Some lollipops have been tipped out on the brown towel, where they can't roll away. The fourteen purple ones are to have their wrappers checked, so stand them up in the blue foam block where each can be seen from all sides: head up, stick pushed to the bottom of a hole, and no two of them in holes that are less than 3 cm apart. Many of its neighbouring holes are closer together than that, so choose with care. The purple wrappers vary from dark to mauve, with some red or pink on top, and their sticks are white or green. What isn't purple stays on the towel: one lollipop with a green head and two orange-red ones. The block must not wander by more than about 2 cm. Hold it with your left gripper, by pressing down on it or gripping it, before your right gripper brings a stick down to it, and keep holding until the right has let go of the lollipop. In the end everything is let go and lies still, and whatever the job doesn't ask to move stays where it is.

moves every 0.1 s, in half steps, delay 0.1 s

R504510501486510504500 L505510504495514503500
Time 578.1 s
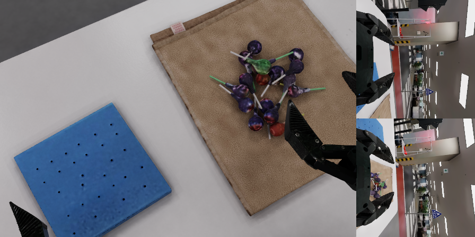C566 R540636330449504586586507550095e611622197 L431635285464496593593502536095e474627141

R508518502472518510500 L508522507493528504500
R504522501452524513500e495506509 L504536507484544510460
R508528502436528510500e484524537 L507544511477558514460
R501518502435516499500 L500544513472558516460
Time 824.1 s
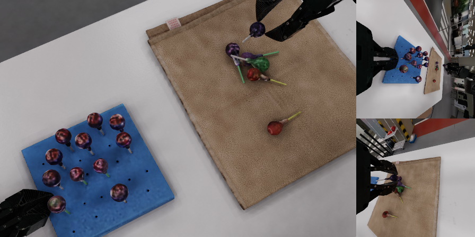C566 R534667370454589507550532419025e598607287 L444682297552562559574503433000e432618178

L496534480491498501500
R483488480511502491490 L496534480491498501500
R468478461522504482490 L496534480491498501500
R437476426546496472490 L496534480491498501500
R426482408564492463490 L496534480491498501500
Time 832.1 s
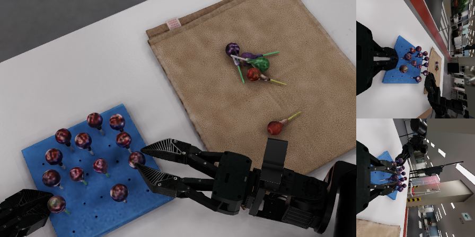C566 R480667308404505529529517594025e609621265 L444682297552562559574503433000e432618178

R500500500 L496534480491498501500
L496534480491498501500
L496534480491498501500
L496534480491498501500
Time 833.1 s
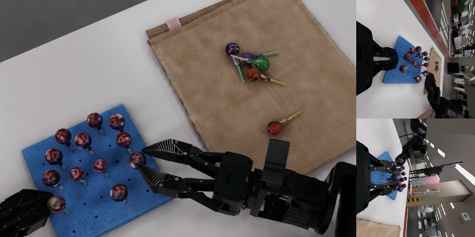C566 R481667308404504528528517594025e609621265 L444682297552562559574503433000e432618178

R513510498 L496534480491498501500
R510510503 L496534480491498501500
R506510506 L496534480491498501500
R503512505 L496534480491498501500
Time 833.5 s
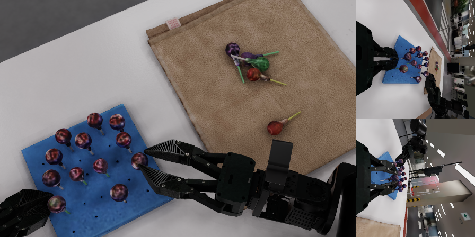C566 R481667307404503528528517594025e610621265 L444682297552562559574503433000e432618178

R499512502 L496534480491498501500
R503516503498504493490 L496534480491498501500
R508520502499504491490 L496534480491498501500
R508520500498502493490 L496534480491498501500
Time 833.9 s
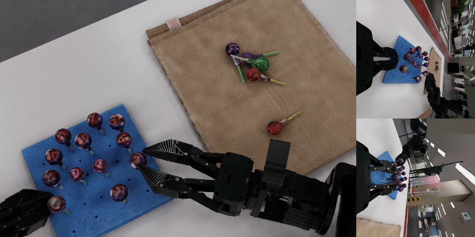C566 R481667308404505529529517594024e610621265 L444682297552562559574503433000e432618178

R511524499498502493490 L496534480491498501500
R511526499498500493490 L496534480491498501500
R511528497 L496534480491498501500
R508524500 L496534480491498501500
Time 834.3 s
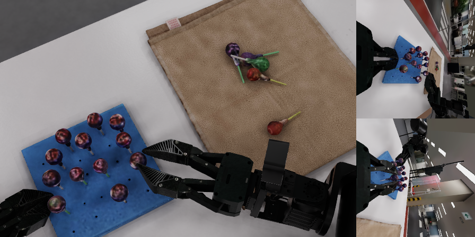C566 R481667308404505529529517594024e610621265 L444682297552562559574503433000e432618178

R503520503 L495532482491498501500
R501516504 L495532482491498501500
R498512506 L496534480491498501500
R501512504 L496534480491498501500
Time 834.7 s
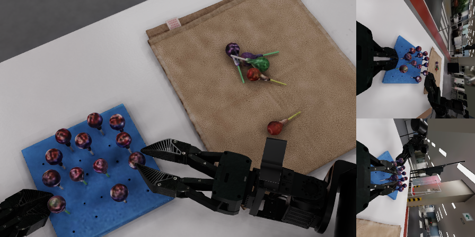C566 R480667308404506528529517594024e609621266 L444682297552562559574503433000e432618178

R505512504 L496534480491498501500
R506512502 L496534480491498501500
R506512502 L496534480491498501500
R506510502 L496534480491498501500
R506510502 L496534480491498501500
